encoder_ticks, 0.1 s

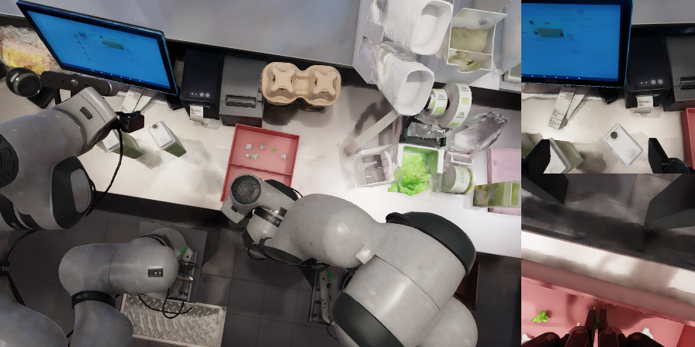R joints 35 15 20 -151 -17 164 -122, 217 54 27, -1 0 -100, -23 97 0, 7. L joints 8 -63 3 -162 -1 126 11, 348 366 395, 46 2 -89, 0 -100 -3, 89. Camera 183 15 1104, 11 2 -99, 16 -99 0
2449,2214,2272,328,1851,3916,655,7,2143,1332,2084,204,2038,3486,2173,89

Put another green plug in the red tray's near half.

2458,2216,2266,330,1841,3922,663,0,2143,1332,2084,204,2038,3486,2173,89
